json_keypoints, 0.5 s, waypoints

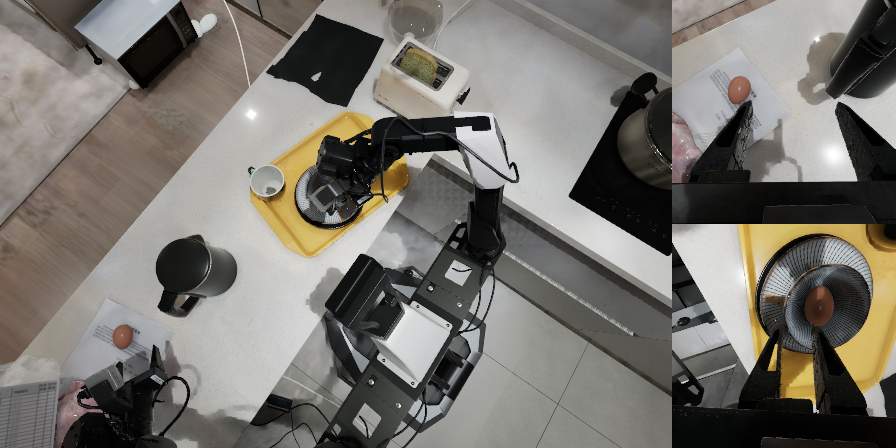R 338 -171 166, 21 20 -96, 94 -32 14, 21. L 466 375 186, 73 -31 -60, -43 -90 -5, 70. Camera 207 29 911, 13 -18 -98, -80 -59 0
{"right": {"points": [313.1, -195.3, 280.4, 318.9, -164.4, 162.7, 357.6, -177.5, 168.4]}, "left": {"points": [378.0, 412.9, 258.5, 446.7, 334.9, 183.5, 485.3, 416.1, 188.3]}}

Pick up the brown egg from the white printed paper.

{"right": {"points": [313.2, -195.4, 280.2, 318.5, -164.6, 162.5, 358.0, -177.9, 168.3]}, "left": {"points": [475.9, 509.4, 140.5, 533.8, 421.2, 68.0, 580.8, 497.0, 68.2]}}
